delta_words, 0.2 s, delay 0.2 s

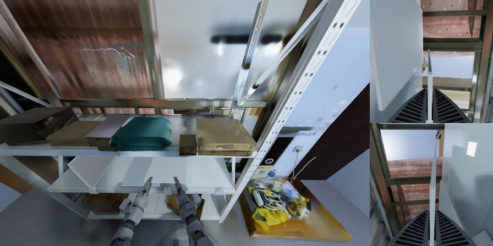R -64 736 405, -40 11 91, 0 99 -12, 9. L -235 734 402, 16 12 98, 0 -99 12, 8. Base. Camera 838, 0 54 84, 100 -1 0

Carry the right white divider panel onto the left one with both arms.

R left 8 up 4 away 5 tipaway 0 close 9 L left 10 up 4 away 3 tipaway 1 close 8 B500500500
